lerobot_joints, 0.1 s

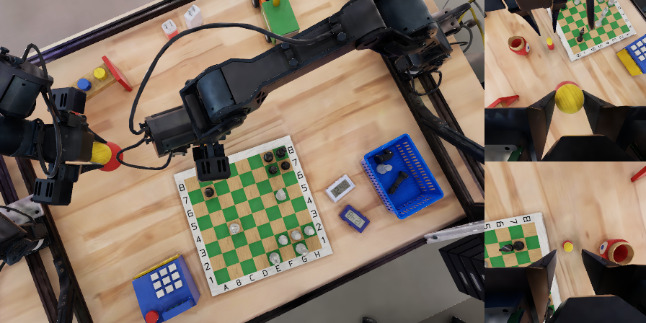R joints -2 132 113 -58 3 14, 28 39 76, 7 24 -97, 96 -28 0, 38. L joints 30 72 56 -61 21 57, 68 222 146, -21 -36 -91, -87 50 0, 40. Camera -115 16 704, 10 -5 -99, -42 -91 0
{"right_j1.pos": -1.8, "right_j2.pos": 131.6, "right_j3.pos": 113.5, "right_j4.pos": -58.4, "right_j5.pos": 3.2, "right_j6.pos": 14.0, "right_grip.pos": 48, "left_j1.pos": 30.0, "left_j2.pos": 72.3, "left_j3.pos": 56.0, "left_j4.pos": -61.0, "left_j5.pos": 20.8, "left_j6.pos": 57.1, "left_grip.pos": 50}

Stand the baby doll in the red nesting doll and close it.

{"right_j1.pos": -1.9, "right_j2.pos": 132.8, "right_j3.pos": 113.0, "right_j4.pos": -56.7, "right_j5.pos": 3.4, "right_j6.pos": 14.2, "right_grip.pos": 49, "left_j1.pos": 30.0, "left_j2.pos": 72.3, "left_j3.pos": 56.0, "left_j4.pos": -61.0, "left_j5.pos": 20.8, "left_j6.pos": 57.1, "left_grip.pos": 33}
